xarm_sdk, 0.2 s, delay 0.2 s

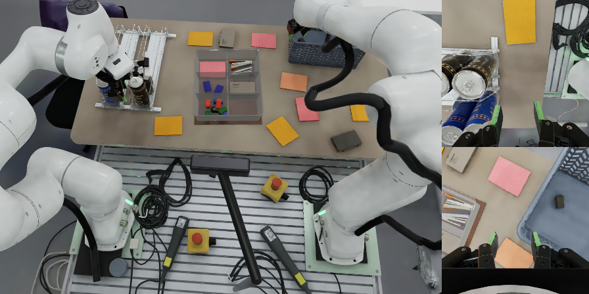R 590 -230 172, 20 21 -96, 45 -89 -10, 46. L 290 337 190, 0 0 -100, -99 -11 0, 46. Camera -281 -1 1082, 41 2 -91, 6 -100 1
right.set_servo_cartesian([589.6, -229.9, 172.0, -174.3, -16.0, 25.5])
right.set_gripper_position(447)
left.set_servo_cartesian([290.4, 337.4, 190.0, 179.9, 0.0, -83.7])
left.set_gripper_position(442)

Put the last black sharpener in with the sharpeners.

right.set_servo_cartesian([671.5, -305.6, 130.3, -175.1, -22.3, 34.6])
right.set_gripper_position(448)
left.set_servo_cartesian([290.5, 337.3, 190.2, 179.9, 0.0, -83.7])
